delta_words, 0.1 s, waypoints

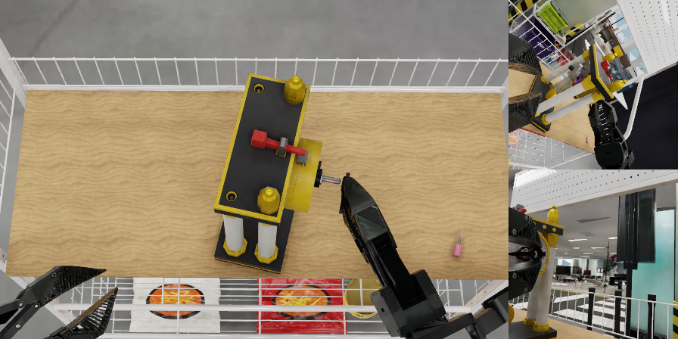R 108 864 301, -43 -13 89, 0 99 14, 15. L -162 838 186, 76 20 62, 50 43 -75, 21. Camera 1025, 0 94 35, 100 0 0

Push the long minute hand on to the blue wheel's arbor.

R left 14 away 3 tipaway 0 close 6 L away 1 tipaway 0 open 1
